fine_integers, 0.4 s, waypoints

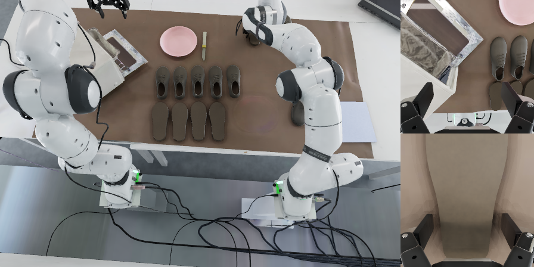R 784 -218 11, 13 2 -99, 9 -100 0, 84. L 555 409 332, -8 -3 -100, 0 -100 3, 88. Camera -180 20 1085, 33 2 -94, 6 -100 0
78357,-21787,1063,-31215,-1435,-2117,8442,55526,40941,33171,31060,-83,-1167,8820

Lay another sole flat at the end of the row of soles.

78046,-21819,1410,-31295,-1214,-2064,8529,55525,40938,33175,31060,-83,-1166,8840
